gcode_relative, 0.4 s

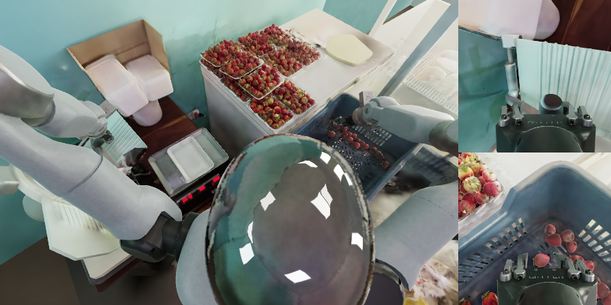R 672 -328 215, 45 10 -89, 22 -98 0, 50. L 328 653 310, 30 46 -84, -26 -80 -53, 61. Camera -56 36 1045, 49 11 -87, 22 -98 0

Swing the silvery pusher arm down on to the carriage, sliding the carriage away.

T1 G91 G1 X0.0 Y0.0 Z0.0 A0.0 B0.0 C0.0 S51.2
T2 G91 G1 X-13.0 Y-27.7 Z45.2 A-0.7 B0.9 C-0.3 S59.5
